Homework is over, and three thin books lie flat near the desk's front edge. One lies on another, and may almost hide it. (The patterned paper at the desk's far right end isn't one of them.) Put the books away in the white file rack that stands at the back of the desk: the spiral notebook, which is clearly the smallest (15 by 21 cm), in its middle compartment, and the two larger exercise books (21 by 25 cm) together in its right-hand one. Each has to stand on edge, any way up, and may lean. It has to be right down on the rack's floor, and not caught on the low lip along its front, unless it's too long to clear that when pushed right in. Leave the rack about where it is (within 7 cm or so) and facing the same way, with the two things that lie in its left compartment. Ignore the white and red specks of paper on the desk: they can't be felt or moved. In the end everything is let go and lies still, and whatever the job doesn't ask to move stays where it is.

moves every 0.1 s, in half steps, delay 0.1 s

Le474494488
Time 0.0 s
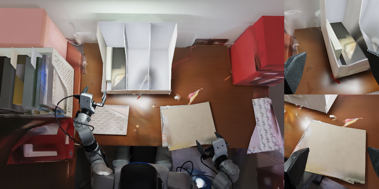C579 R564751252467559574592504538083e565743185 L444758305527532591596493474082e442764228

Le448484474
L509498500e434474467
L513498500502504495500e434468469
L512496501501504493500e438462472
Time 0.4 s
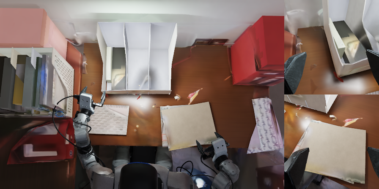C579 R564751252467559574592504538083e565743185 L443759305525534591597496475082e434760224

L507496501501502493500e441454475
Le438444476
L493504499e445446477
L488504499498494496500
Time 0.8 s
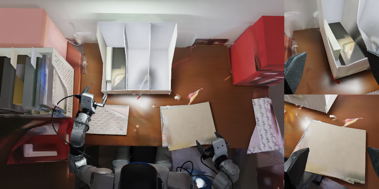C579 R564751252467559574592504538083e565743185 L446758306529532590596495472082e426754221

L487504500496494497500
L484504499497494499500
L488504499
L493500499
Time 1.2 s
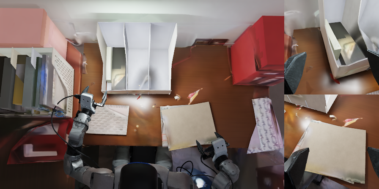C579 R564751252467559574592504538083e565743185 L444758305527532591596493474082e423751220

L496500500
hold
hold
hold
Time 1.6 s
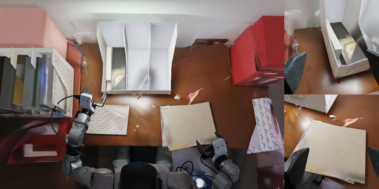C579 R564751252467559574592504538083e565743185 L444758305527532591596493474082e423751219

L503518483489496505475
L510538464477492509475
L518552449469490510487
L520552449468490511500
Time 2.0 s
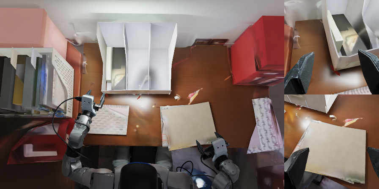C579 R564751252467559574592504538083e565743185 L445764301521543588598494480058e423751218

L521558457465490510500
L522564463463490511500
L525570477462490509500
L525572488461492507500
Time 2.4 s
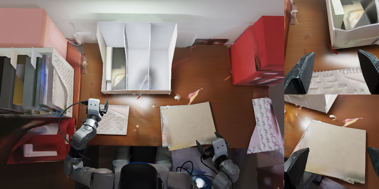C579 R564751252467559574592504538083e565743185 L448774295511561578599497488058e425753221

L521576501461490507500
L517574503461492507500
L514558502471494505500
L508550498482498504500
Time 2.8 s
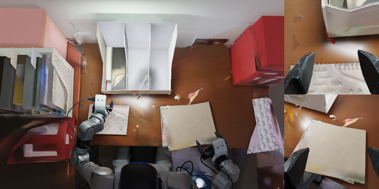C579 R564751252467559574592504538083e565743185 L451786296504577564600499495058e430755228

L508542498490500502500
L505532502
L506526504
L506520504498502501500
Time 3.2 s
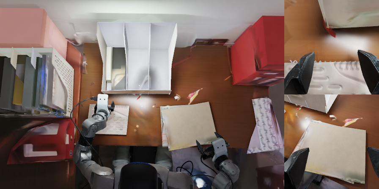C579 R564751252467559574592504538083e565743185 L451792295503579561600500496058e432756229

L505520502
L507518501
L509514505
L508518503498502501500
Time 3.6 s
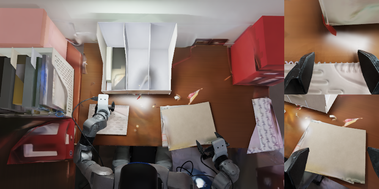C579 R564751252467559574592504538083e565743185 L451794296503580561600500496058e432756229

L507512501
L506508499
L507506497
L507506497
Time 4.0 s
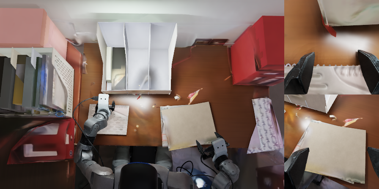C579 R564751252467559574592504538083e565743185 L451795296502579561600500497058e432757229

L507506497
L507506497
L505506496
L505506496
L505506496
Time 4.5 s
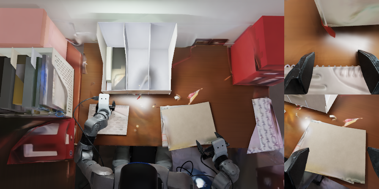C579 R564751252467559574592504538083e565743185 L451795297502579561600500496058e433757230

L502504495
L503504496
L503504496
L501504497
L501504497
L501504497
L501504497
L501502497
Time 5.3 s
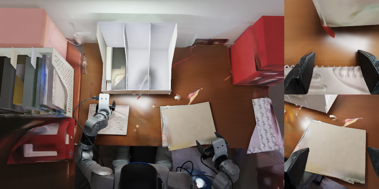C579 R564751252467559574592504538083e565743185 L451795297503579561600500496058e433757230

L501502497
L501502497
L501502497
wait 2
L500510496
L501518493497500499500
L499512480491498500500
L499508465486498502500
L499508443477498502500
L500508429472500502500
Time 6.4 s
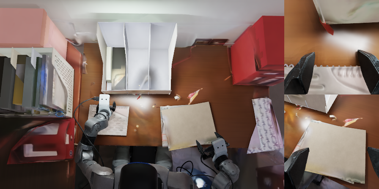C579 R564751252467559574592504538083e565743185 L452795292502583556600500497057e433758229

L500510425470500501500
L499510423470500501500
L502508424473502499500
L502508424476502500500e477492471
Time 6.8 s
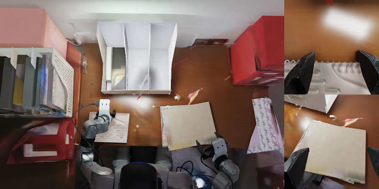C579 R564751252467559574592504538083e565743185 L452795282501589545600500498058e433758227

L501506428485502501500e470490461
L500500500500500500500
L500500500500500500500
L498506523
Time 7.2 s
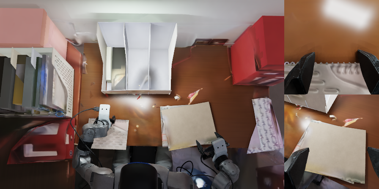C579 R564751252467559574592504538083e565743185 L454795279503591542600499493057e431758225

L489504523501492502500
L486504522501492502500e512504512
L486504522503490501500e510504511
L484504518501488502500e506502508
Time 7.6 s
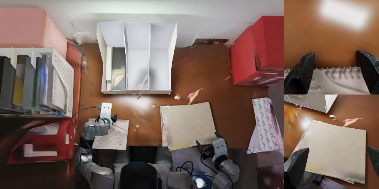C579 R564751252467559574592504538083e565743185 L454795278504592540600500491058e432758227

L484502532504486500500e512504512
L482504526504486500500e508502507
L480504527505484502500
L482502509502488504500
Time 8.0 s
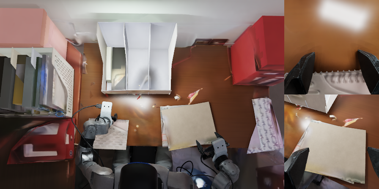C579 R564751252467559574592504538083e565743185 L454795280504591541600499492057e433758227

L482504509501488502500
L484504508503488501500
L486502507501490502500
L486502504501492502500
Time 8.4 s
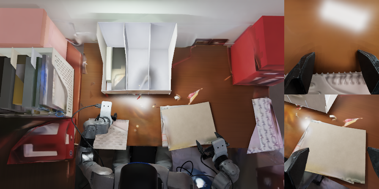C579 R564751252467559574592504538083e565743185 L454795281504591542600499492057e433758227

L488502503501492502500
L488502503501492502500
L488502503501492502500
L487504502501492502500
L488506499501492502500
L488508494501492502500
L489506490499490503500
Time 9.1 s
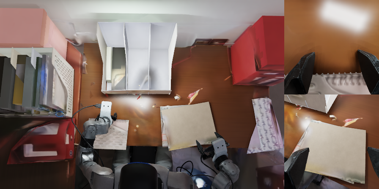C579 R564751252467559574592504538083e565743185 L454795281504590543600499494057e433759227

L490506483499490503500e488496484
L491506476497490504500e485498478
L495506467498494501500
L497506461
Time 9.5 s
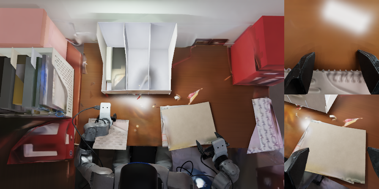C579 R564751252467559574592504538083e565743185 L453795278501590544600499499057e432759223

L498504463
L496504469
L498504477
L498506481
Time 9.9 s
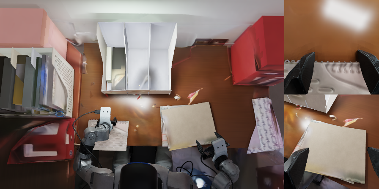C579 R564751252467559574592504538083e565743185 L454795274501590544600500498057e431759220

L497482493503498501500
L497458504509498500500
L498452496518490491500
L497452493531480481500e483494442
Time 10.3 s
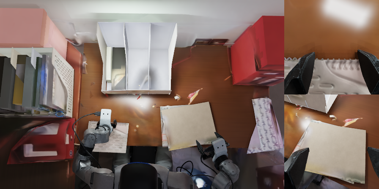C579 R564751252467559574592504538083e565743185 L454793271502589545600500497057e430759216

L492456484536476474500e489496412
L489454485538476473500
L485454483536478468500
L481456478535480466500
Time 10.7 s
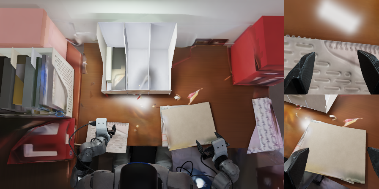C579 R564751252467559574592504538083e565743185 L454790263512582556598480508057e431758199

L479458475533482467500
L476458474534482468500
L476460472535482470500
L476462469533484471500
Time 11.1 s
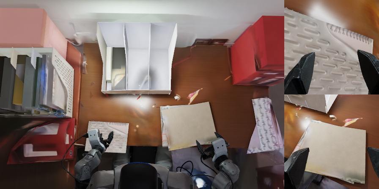C579 R564751252467559574592504538083e565743185 L453786253525568569587453515057e440752179

L476464467533486471500
L478466464531486472500
L475474461526484470500
L478478459521484470500e530454466
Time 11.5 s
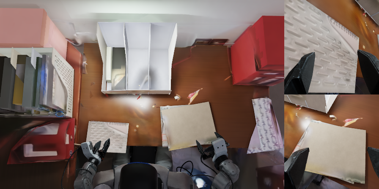C579 R564751252467559574592504538083e565743185 L451783245531553579574435514057e448745168

L478482458516484468500e521458474
L479484457515482466500
L481484456514480464500
L477486451512480465500
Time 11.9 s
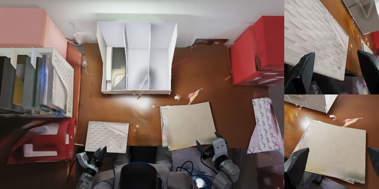C579 R564751252467559574592504538083e565743185 L450782237534540585555418516057e453740164

L481490469508486480500
L482492471507488483500
L484490470507488481500
L482492467506486480500
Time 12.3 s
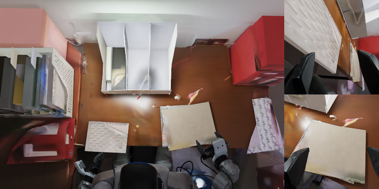C579 R564751252467559574592504538083e565743185 L448781230534530589538409515057e455737163

L485494478504490489500
L485494483504492494500
L485494483504492494500
L485496478503492492500
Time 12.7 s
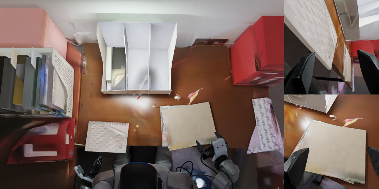C579 R564751252467559574592504538083e565743185 L448780227534525591530406515057e455737163

L485496478501492493500
L485496478501492493500
L484496481501492493500
L486496485501494497500
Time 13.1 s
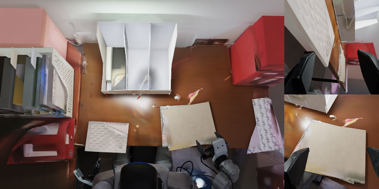C579 R564751252467559574592504538083e565743185 L447780224532521592521403514057e455736163

L487496491
L488498493
L488498494499498507500
L488498494499498507500
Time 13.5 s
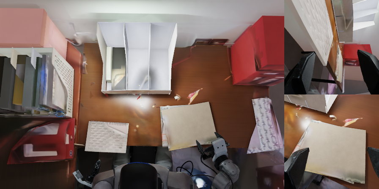C579 R564751252467559574592504538083e565743185 L447780223532520593520403514057e455736162

L489498496499498507500
L490498498
L493498499
L496498500
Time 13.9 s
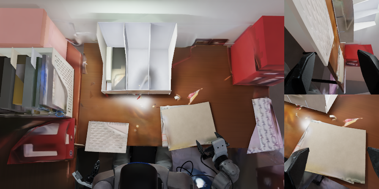C579 R564751252467559574592504538083e565743185 L446780223531521593522404515057e455735162

hold
hold
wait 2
L503526505506498488500
L503550512510494475500
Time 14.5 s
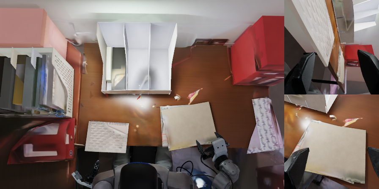C579 R564751252467559574592504538083e565743185 L445781224530517594519402512057e454740165

L506570517512494465500
L508570516511494466500
L507550510504496476500
L505532515498498487500
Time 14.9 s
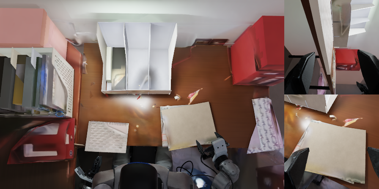C579 R564751252467559574592504538083e565743185 L445791228528506596502400505057e451749170

L506516526
L505510533
L501506530
L502502528
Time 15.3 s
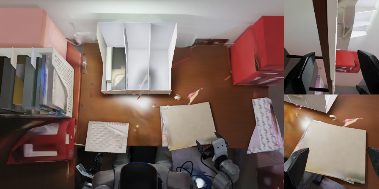C579 R564751252467559574592505538083e565743185 L445793233528507596501400507057e451752172

L503502525
L502502523
L502502523
L503502521
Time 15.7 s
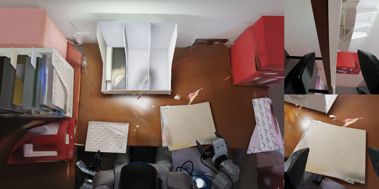C579 R564751252467559574592505538083e565743185 L445793236528507596501400507057e450753173

L502500519
L502500514
L504498509
L505498506
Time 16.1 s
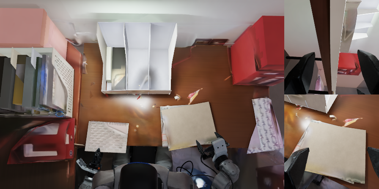C579 R564751252467559574592505538083e565743185 L445794237528507596501400507057e450754174

L505498506
L505498506
L504498505
L504498505
L504498503
hold
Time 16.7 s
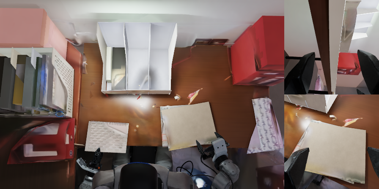C579 R564751252467559574592505538083e565743185 L445794238529506596501400506057e450754174

hold
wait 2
L500500500500500500460
L500500500500500500460
L500500500500500500460
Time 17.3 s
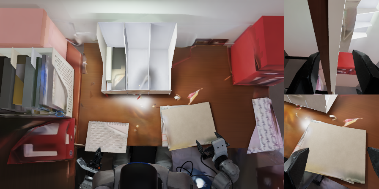C579 R564751252467559574592505538083e565743185 L445794238529506596501400506024e450754174

L500500500500500500476
L500502500500500500491
L500506500498500501491
L499506498498500501491
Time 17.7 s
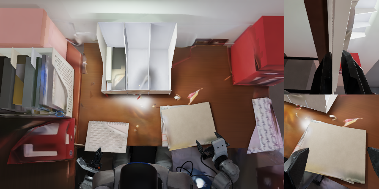C579 R564751252467559574592505538083e565743185 L446793238529504596500400505010e450753174

L498476505
L497448512
L495424527509502514491
L493410541525504526491
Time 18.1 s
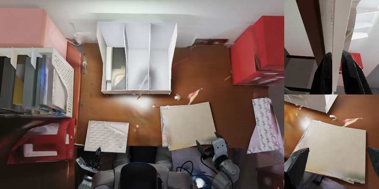C579 R564751252467559574592505538083e565743185 L445787240530509595506400507010e450752172

L490404549536506534491
L488406550535504536491
L487406548535504536491
L488402550536506538491
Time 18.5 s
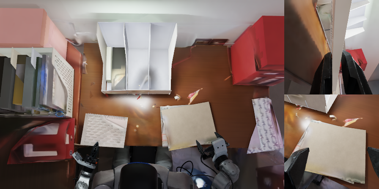C579 R564751252467559574592505538083e565743185 L444775247532501595525403493010e450751172

L490402549536506538491
L495404549536506538491
L503408549537506536491
L512412548538508537491
